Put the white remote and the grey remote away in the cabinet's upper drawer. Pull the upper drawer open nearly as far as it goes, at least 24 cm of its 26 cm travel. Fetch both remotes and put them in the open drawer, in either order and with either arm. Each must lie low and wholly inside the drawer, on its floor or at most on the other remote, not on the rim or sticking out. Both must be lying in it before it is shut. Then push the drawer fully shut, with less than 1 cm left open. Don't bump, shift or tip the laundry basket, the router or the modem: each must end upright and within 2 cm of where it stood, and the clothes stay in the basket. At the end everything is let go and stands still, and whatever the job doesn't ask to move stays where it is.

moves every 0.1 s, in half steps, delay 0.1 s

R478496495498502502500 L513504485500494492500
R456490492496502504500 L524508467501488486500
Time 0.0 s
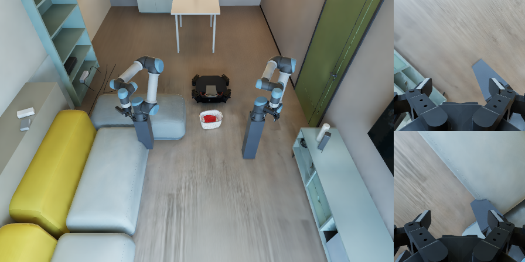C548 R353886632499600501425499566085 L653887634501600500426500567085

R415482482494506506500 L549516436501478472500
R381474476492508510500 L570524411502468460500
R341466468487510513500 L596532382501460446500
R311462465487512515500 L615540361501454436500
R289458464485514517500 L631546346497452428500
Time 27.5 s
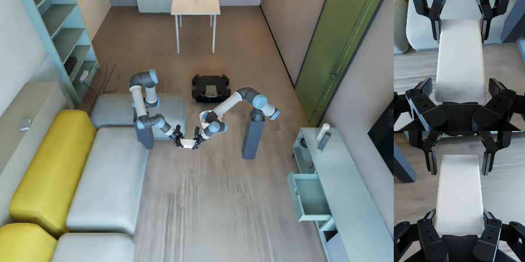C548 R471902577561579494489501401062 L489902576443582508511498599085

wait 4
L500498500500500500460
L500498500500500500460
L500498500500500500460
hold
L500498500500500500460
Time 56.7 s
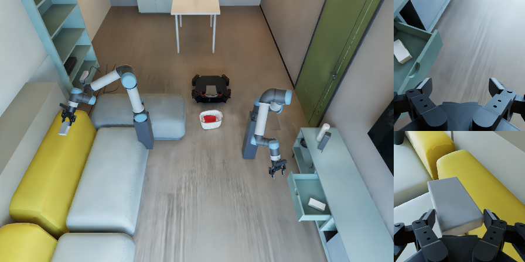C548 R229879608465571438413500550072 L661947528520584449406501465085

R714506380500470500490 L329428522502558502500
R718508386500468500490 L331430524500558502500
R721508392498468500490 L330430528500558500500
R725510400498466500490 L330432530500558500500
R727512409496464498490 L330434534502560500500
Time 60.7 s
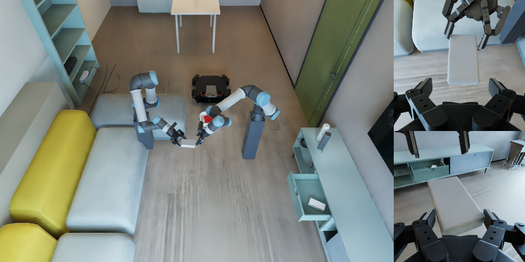C548 R471899577576548456452494412071 L495886574443582506512500599085

hold
hold
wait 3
L492518502
L482536505
L466560508
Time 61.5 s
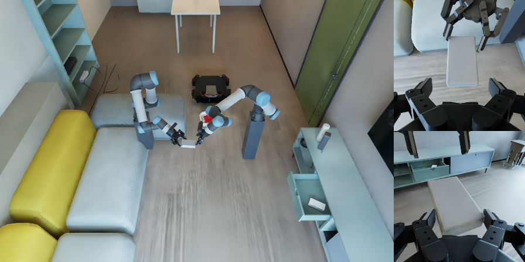C548 R472900577576548456453494412071 L495886575443582507512500599085

L455582512
L453582512
L453578510498498500500
L466558506
L478540503
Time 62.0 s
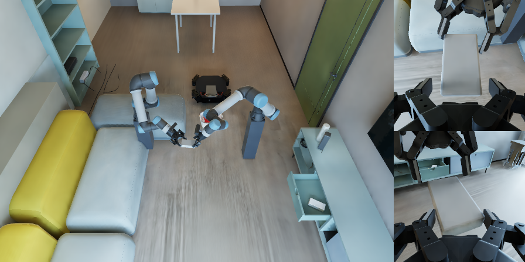C548 R472900577576548456453494412071 L489896576443582506512500599085

L488524501
L496514502
L498508500
hold
hold
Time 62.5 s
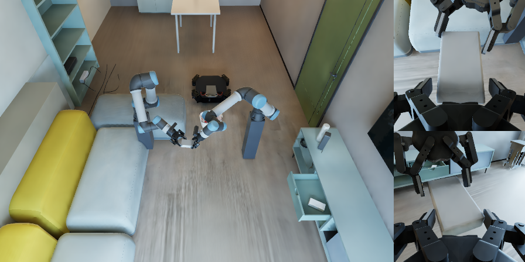C548 R472900577576548456453494412071 L486901577443582505511501599085

L502496500
L502496500
L502496500
L502496500
L502494500
L502494500
L502494500
L502494498500500500460
L500494498500500500460
L500496498500500500460
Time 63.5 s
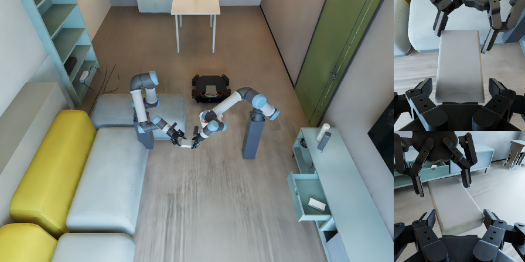C548 R472899577576548456453494412071 L486901577443582506511501599085

L500496498
L500498498500500500460
L500498500500500500460
L500498500500500500460
L500498500500500500460
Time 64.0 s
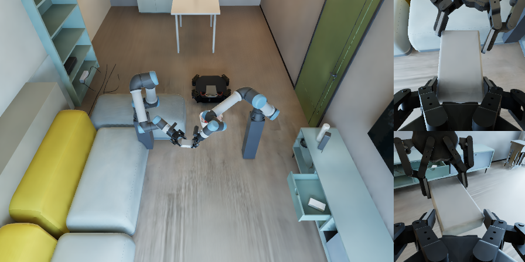C548 R472899577576548456453494412071 L487900577444582506511501599062

hold
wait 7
R500500500500500500514
R500500500500500500514
R500500500500500500514
R500500500500500500514
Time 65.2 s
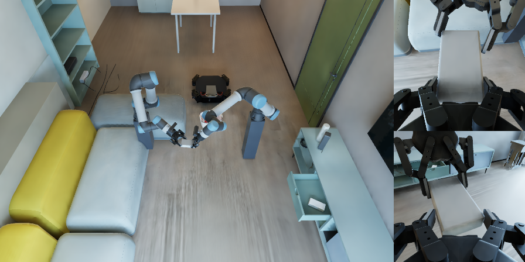C548 R472899577576548456453494412073 L487900577444582506511501599062

R500500500500500500511
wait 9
R488492507 L514484499
R473484517 L528464495
R451468530 L564440491500494500490
R430456543 L599420485500488500490
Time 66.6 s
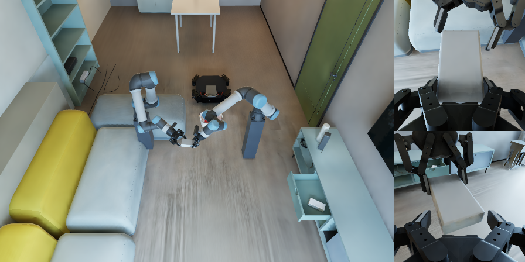C548 R470899578576548456453494412085 L488898576443582506511501599062

R413446552 L645446473500468500490
R405440558 L682476463502452498490
R411446554 L706516454502436498490
R422452548 L721544448502426498490
R444466533 L729562447502420498490
